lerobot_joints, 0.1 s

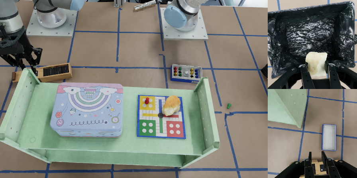R joints 77 -101 129 -135 -86 -21, 460 -321 177, 28 1 -96, 13 -99 2, 30. L joints -35 -113 -87 -70 89 -34, 469 822 168, 0 0 -100, 100 -3 0, 42. Camera 889 38 807, -49 5 -87, 1 100 5
{"right_j1.pos": 77.1, "right_j2.pos": -100.5, "right_j3.pos": 129.3, "right_j4.pos": -134.5, "right_j5.pos": -86.1, "right_j6.pos": -20.6, "right_grip.pos": 34, "left_j1.pos": -34.6, "left_j2.pos": -112.9, "left_j3.pos": -87.1, "left_j4.pos": -69.6, "left_j5.pos": 89.1, "left_j6.pos": -33.6, "left_grip.pos": 48}

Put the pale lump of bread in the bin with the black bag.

{"right_j1.pos": 64.1, "right_j2.pos": -97.3, "right_j3.pos": 131.4, "right_j4.pos": -129.5, "right_j5.pos": -87.2, "right_j6.pos": -36.7, "right_grip.pos": 34, "left_j1.pos": -33.3, "left_j2.pos": -122.4, "left_j3.pos": -79.0, "left_j4.pos": -68.7, "left_j5.pos": 89.1, "left_j6.pos": -39.1, "left_grip.pos": 2}
